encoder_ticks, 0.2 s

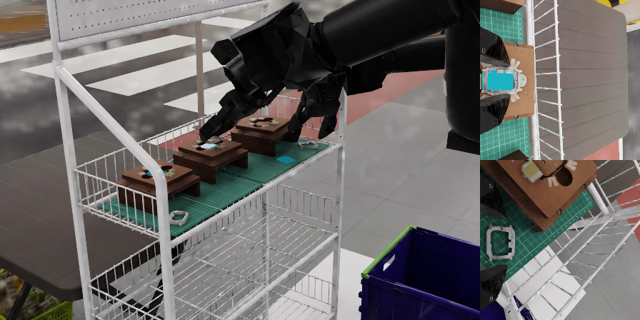R joints -29 -38 48 -90 -105 9 -76, 523 -299 63, 39 -33 -86, -65 -76 0, 60. L joints -62 7 -82 -60 99 21 51, 644 -42 121, 68 -7 -73, -9 -100 1, 36. Camera -200 1057 624, 53 -76 -38, -82 -57 0
1721,1614,2595,1026,854,2148,1181,60,1345,2132,1114,1368,3177,2291,2627,36

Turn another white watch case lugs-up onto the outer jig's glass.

1724,1621,2601,1043,860,2145,1193,61,1352,2127,1108,1380,3170,2284,2615,26
